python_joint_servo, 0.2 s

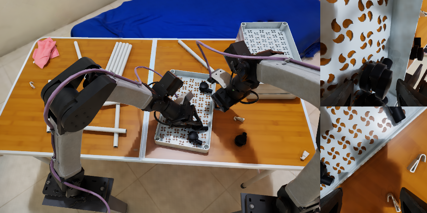R joints 24 103 70 -47 -6 -17, 321 -145 84, 11 17 -98, 68 -74 -5, 62. L joints -41 117 59 -1 39 -46, 254 -48 31, -10 -73 -67, -5 -67 74, 46. Camera -78 0 731, 49 10 -87, 11 -99 -5
right.servo_j([0.422, 1.804, 1.225, -0.818, -0.110, -0.305])
right.gripper.move(0.062)
left.servo_j([-0.717, 2.037, 1.031, -0.022, 0.674, -0.808])
left.gripper.move(0.046)

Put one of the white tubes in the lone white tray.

right.servo_j([0.438, 1.668, 1.123, -0.890, -0.041, -0.079])
left.servo_j([-0.711, 1.982, 1.067, -0.193, 0.601, -0.749])
